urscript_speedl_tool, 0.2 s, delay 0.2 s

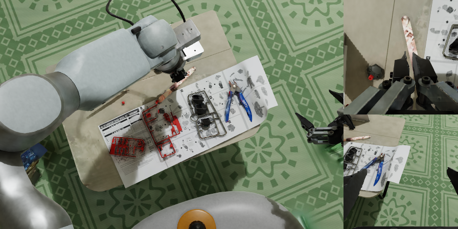R 320 940 233, -44 59 68, 84 0 55, 92. L 21 1088 351, 19 98 10, 48 -1 -88, 7. Camera 1138, 0 98 21, 100 0 0

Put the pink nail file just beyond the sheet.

speedl(in_tool([0.000, 0.000, 0.000, 0.00, 0.00, 0.00]), a=5) # right
rq_move(0) # right
speedl(in_tool([-0.009, 0.012, 0.044, 0.15, 0.18, -0.56]), a=5) # left
rq_move(176) # left
